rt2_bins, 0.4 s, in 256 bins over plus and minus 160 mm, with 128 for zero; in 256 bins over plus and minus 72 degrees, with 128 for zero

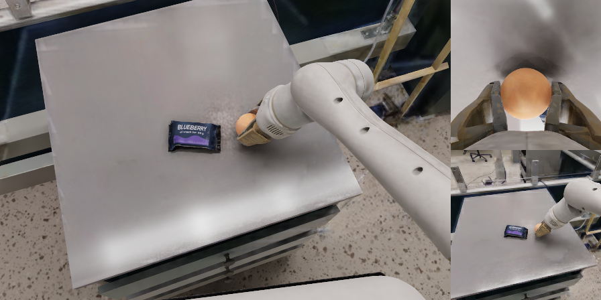R 514 -86 25, 24 41 -88, -87 49 -1, 57. Camera 154 4 740, 40 -4 -91, -12 -99 -1

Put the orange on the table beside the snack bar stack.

0 128 128 127 128 128 128 140
